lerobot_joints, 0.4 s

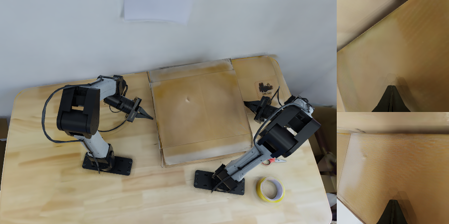R joints -38 116 71 -68 -65 46, 328 -294 96, 43 81 -39, -90 33 -30, 0. L joints 1 98 47 -59 61 -46, 204 88 84, -16 -87 -46, 89 -33 31, 0. Camera -99 -40 970, 36 6 -93, 16 -99 0
{"right_j1.pos": -38.3, "right_j2.pos": 116.3, "right_j3.pos": 71.2, "right_j4.pos": -67.5, "right_j5.pos": -64.8, "right_j6.pos": 46.2, "right_grip.pos": 0, "left_j1.pos": 0.8, "left_j2.pos": 98.4, "left_j3.pos": 46.6, "left_j4.pos": -59.1, "left_j5.pos": 60.6, "left_j6.pos": -45.9, "left_grip.pos": 0}

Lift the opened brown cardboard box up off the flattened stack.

{"right_j1.pos": -39.7, "right_j2.pos": 116.8, "right_j3.pos": 71.4, "right_j4.pos": -65.6, "right_j5.pos": -63.2, "right_j6.pos": 48.1, "right_grip.pos": 0, "left_j1.pos": 1.4, "left_j2.pos": 98.7, "left_j3.pos": 45.4, "left_j4.pos": -60.2, "left_j5.pos": 62.4, "left_j6.pos": -44.2, "left_grip.pos": 0}
